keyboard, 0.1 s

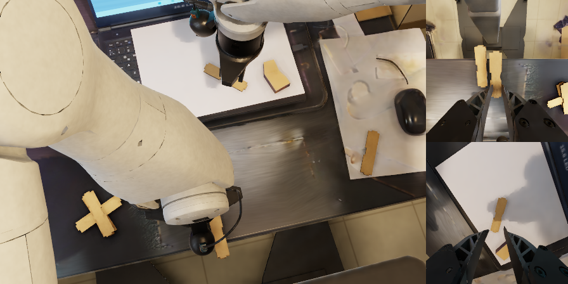R 39 732 379, -1 100 0, 29 0 96, 35. L -29 781 129, -1 100 0, -98 0 -22, 20. Camera 817, 0 95 32, 100 0 0

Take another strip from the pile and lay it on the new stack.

R> s1 e2 z2 L> a1 x7
